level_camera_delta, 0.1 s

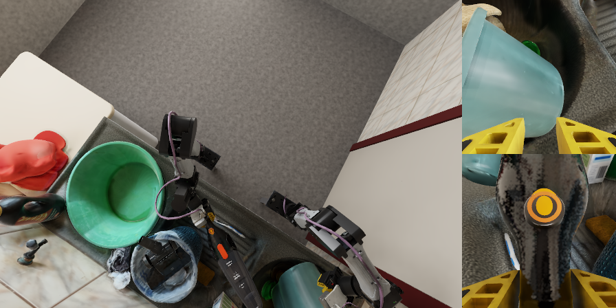R -98 985 -136, 50 39 -77, -83 -1 -55, 36. L 332 885 -350, -52 78 -34, -55 0 83, 23. Camera 1149, 0 99 15, 100 0 0

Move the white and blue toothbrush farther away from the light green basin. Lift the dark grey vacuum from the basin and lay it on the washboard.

R514500503489483497464 L500500500500500500501
